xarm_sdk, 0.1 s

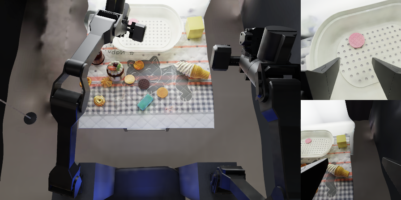R 357 -261 290, 77 -2 -64, -3 -100 0, 86. L 579 82 75, 57 -17 -81, -30 -95 -1, 54. Camera 27 -4 862, 31 -1 -95, -1 -100 1
right.set_servo_cartesian([357.4, -261.0, 289.7, -179.6, -50.0, -2.0])
right.set_gripper_position(850)
left.set_servo_cartesian([578.5, 82.2, 74.8, -179.1, -36.4, -18.1])
left.set_gripper_position(535)

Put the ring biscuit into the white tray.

right.set_servo_cartesian([357.5, -261.0, 289.9, -179.7, -50.0, -1.9])
left.set_servo_cartesian([508.8, 111.0, 100.8, -178.3, -29.3, -19.0])
left.set_gripper_position(539)
